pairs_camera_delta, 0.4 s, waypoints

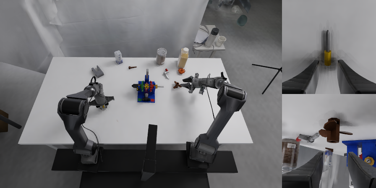R 293 -75 1049, -73 -4 68, -45 78 -44, 35. L -247 81 1008, -2 52 85, 95 -25 17, 23. Camera 927, 2 -52 -85

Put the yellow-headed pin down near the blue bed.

R: position x=+10 y=+5 z=+4 rotation rx=-0.1 ry=-4.2 rz=+3.8 grip=-1 | L: position x=+0 y=+5 z=+9 rotation rx=-0.2 ry=-0.1 rz=+0.0 grip=-1
